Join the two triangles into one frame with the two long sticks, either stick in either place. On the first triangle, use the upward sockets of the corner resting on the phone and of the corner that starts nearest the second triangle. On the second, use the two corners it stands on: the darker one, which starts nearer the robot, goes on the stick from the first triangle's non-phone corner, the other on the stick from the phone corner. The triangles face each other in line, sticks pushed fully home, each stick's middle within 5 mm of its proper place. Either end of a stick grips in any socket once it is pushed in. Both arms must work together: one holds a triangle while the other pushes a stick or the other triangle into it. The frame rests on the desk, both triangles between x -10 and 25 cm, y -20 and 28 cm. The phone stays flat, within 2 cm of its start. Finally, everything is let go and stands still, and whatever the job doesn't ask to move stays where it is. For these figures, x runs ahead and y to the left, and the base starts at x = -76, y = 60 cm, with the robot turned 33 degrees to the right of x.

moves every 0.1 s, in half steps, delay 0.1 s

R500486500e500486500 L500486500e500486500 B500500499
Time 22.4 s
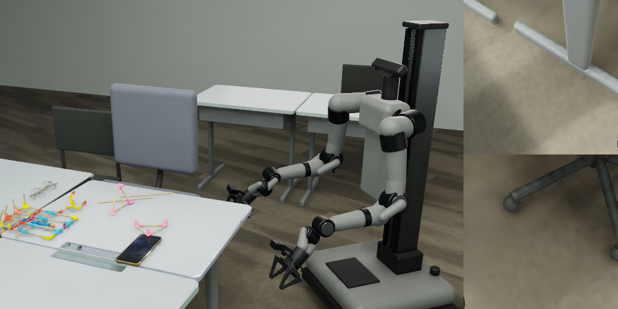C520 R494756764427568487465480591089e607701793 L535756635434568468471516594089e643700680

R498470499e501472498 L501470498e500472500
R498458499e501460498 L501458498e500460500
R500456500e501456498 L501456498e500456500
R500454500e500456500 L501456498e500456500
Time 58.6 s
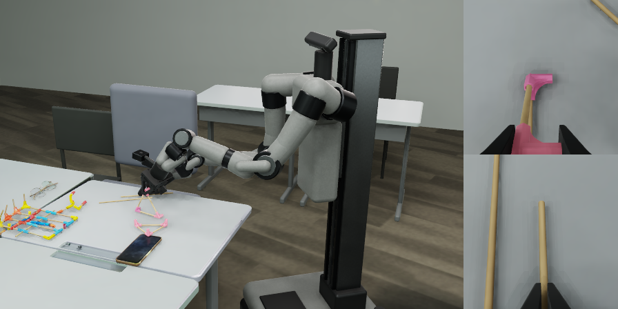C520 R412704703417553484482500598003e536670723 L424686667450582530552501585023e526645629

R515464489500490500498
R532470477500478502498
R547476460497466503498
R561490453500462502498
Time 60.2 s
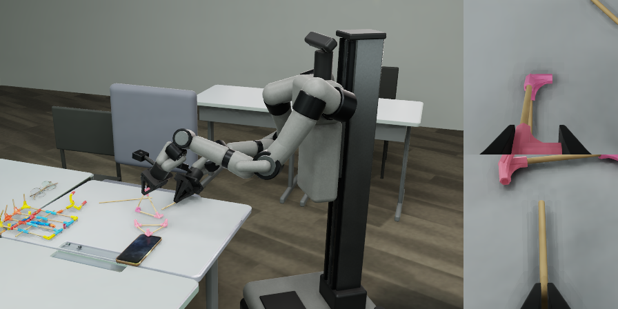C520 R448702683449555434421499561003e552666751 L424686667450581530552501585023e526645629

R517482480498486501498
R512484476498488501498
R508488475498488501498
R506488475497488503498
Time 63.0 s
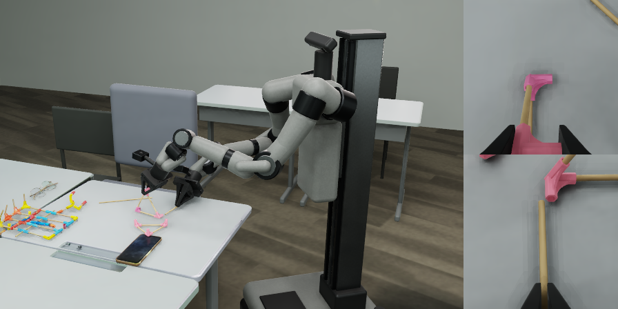C520 R449703675458555428414501551003e547664752 L424686667450581530552501585023e526645629

hold
hold
hold
hold
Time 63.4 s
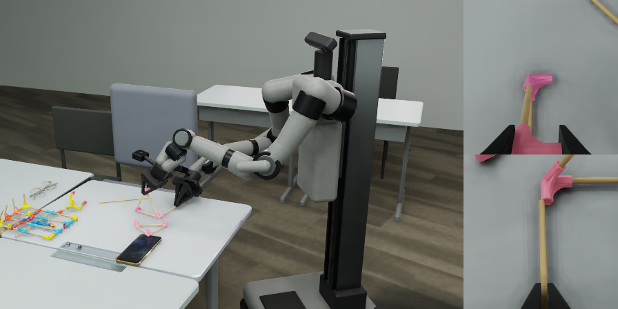C520 R448703675457555428414500551003e546664752 L424686667450581530552501585023e526645629

hold
hold
R498500500
R495502497
R495502497
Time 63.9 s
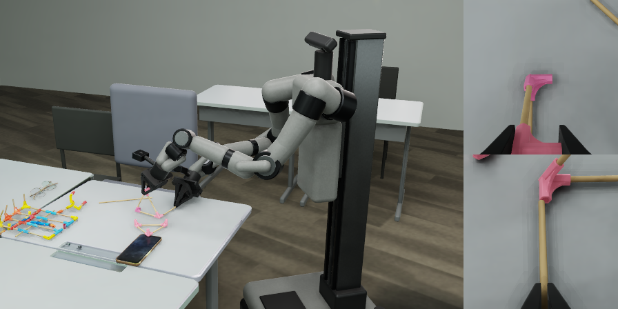C520 R448703675457555428414500551003e546664751 L424686667450581530552501585023e526645629

R495502497
R496500499
hold
hold
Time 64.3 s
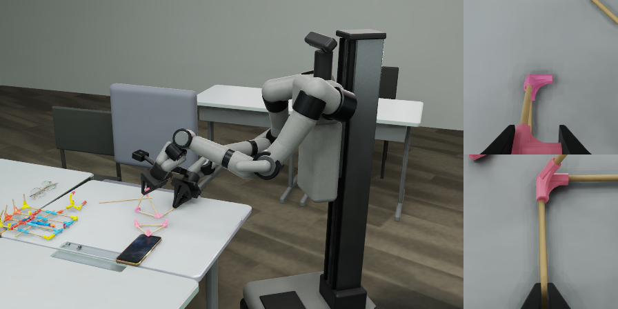C520 R447704675457555428414500551003e545664751 L424686666450581530552501585023e526645629

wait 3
R499500498
R499502496
R497502495
R497504495
R497504495
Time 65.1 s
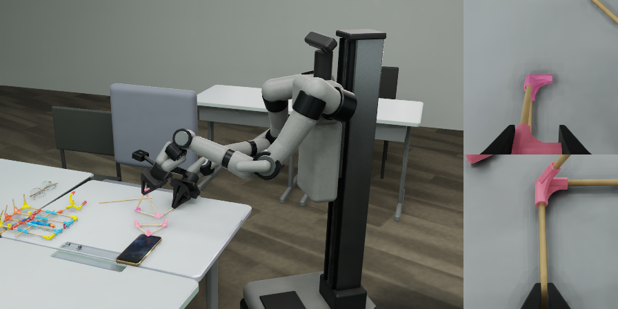C520 R446704674457554428414500551003e545664750 L424686666450581530552501585023e526645629

R499506496
R500504500
R502504500
R502504500
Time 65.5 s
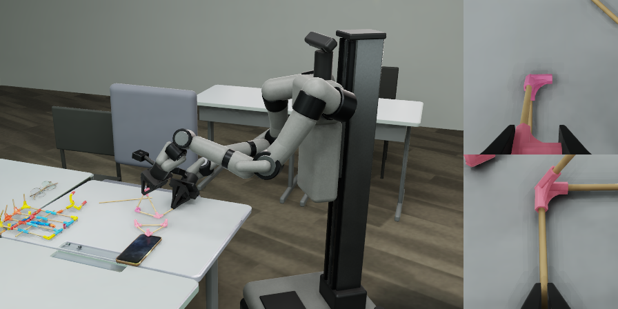C520 R446704673457554428414500551003e544664749 L424686666450581530552501585023e526645629

R502504500
R502504500
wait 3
R499504496
R496502491500502500498
R496502491
R496500491
R495500488500504500498
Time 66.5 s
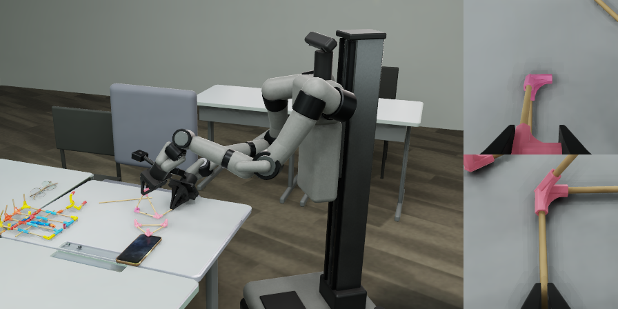C520 R445704672457554428414499551003e544664748 L424686666450581529551501586023e526645629

R496502491 L501498504
R499502496 L504498509
L505498514
L505498514
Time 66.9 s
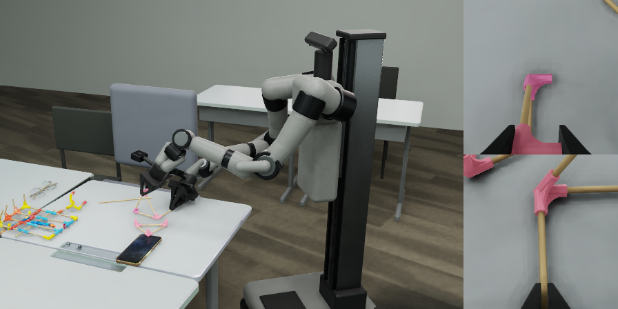C520 R445704671456554428415499552003e543665747 L423686664449581528550502586023e526645629

L505498514
L505498514
L505498514
L505498514
L505498514
R497502495 L505498514
R494502490 L505498514
R494502490 L505500514
R497502495 L506498518502504499490
R499504498 L507500520505506497490
L507500520505506497490
